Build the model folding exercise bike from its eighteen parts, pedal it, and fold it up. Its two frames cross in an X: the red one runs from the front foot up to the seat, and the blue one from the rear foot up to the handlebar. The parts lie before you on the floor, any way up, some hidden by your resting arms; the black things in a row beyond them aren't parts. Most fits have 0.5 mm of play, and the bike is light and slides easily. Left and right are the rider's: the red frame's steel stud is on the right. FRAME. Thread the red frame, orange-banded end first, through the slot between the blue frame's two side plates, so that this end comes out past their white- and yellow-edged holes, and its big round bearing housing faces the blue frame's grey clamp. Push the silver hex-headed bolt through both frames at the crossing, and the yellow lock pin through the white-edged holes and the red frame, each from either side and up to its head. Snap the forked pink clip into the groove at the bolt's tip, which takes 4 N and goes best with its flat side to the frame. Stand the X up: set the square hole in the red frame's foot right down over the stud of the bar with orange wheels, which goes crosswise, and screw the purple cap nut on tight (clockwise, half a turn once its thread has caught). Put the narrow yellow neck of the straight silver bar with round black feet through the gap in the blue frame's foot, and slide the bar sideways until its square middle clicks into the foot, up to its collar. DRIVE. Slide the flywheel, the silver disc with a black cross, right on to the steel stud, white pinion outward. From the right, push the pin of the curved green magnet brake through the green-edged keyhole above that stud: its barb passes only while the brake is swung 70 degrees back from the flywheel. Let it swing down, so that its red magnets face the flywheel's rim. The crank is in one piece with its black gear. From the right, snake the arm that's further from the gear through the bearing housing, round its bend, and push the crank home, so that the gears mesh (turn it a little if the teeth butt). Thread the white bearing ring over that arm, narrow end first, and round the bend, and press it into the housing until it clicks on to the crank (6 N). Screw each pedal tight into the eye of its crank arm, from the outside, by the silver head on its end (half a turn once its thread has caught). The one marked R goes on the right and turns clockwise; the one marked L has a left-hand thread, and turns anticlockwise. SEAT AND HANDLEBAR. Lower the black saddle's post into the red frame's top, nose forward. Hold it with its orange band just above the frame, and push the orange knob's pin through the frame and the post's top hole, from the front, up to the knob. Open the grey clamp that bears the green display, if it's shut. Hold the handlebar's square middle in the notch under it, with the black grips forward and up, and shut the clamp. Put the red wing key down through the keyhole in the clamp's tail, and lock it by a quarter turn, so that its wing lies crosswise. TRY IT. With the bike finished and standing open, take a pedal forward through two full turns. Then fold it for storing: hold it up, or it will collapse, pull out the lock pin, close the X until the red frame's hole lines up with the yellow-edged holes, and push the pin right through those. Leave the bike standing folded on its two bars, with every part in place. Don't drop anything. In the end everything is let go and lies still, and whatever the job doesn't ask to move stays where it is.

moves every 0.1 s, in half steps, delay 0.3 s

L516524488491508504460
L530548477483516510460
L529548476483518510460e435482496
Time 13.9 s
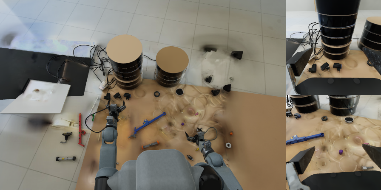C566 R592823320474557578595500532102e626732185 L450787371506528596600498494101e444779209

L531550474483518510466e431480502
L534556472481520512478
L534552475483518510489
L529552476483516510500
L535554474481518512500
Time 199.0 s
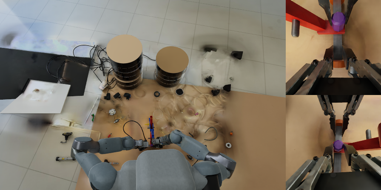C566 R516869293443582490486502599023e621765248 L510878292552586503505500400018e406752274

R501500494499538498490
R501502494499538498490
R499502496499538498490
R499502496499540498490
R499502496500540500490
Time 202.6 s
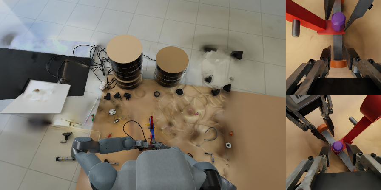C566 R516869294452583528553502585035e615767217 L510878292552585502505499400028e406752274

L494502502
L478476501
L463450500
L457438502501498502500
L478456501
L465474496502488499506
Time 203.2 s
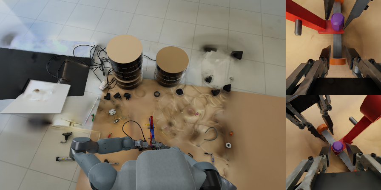C566 R516869294452583528553502585035e615767217 L508876292552585502505500400029e404750273

L441482494502480499506
L423486488501476502500
L458488494500486500500
L460488493502484499500
L442486496504476499500
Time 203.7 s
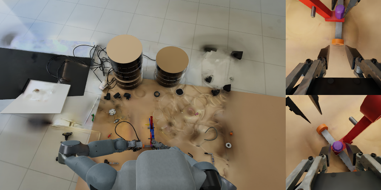C566 R516869294452583528553502585035e615767217 L495868291551586509515501401034e393741266

L425492487501474502500
L430490487502474499500
L431490492504472499500
L436494488501474502500
L438492487501474502500
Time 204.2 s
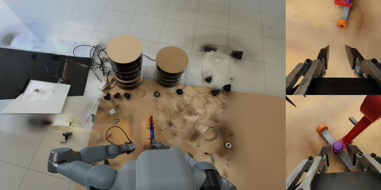C566 R516869294452583528553502585035e615767217 L481865290549585520534503406034e385734256

L432490493504472499500
L439494488503476500500
L437496490501474502500
L434492492503470500500
L440494490503476500500
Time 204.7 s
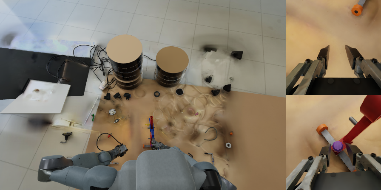C566 R516869294452583528553502585035e615767217 L464863288542584534555506417034e380727246

L440496487503476500500
L431494492503470500500
L440498490501476502500
L441498492503476500500
L431496492504468499500
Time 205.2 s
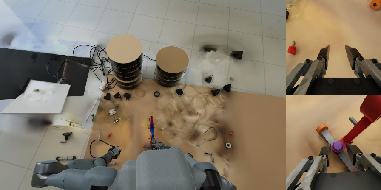C566 R516869294452583528553502585035e615767217 L448861286532583546574508433034e378722241

L440498487502476503500
L443498488502476503500
Re506498508 L434496492503468500500
Re507498510 L447498490501478502500
L447498492503476500500
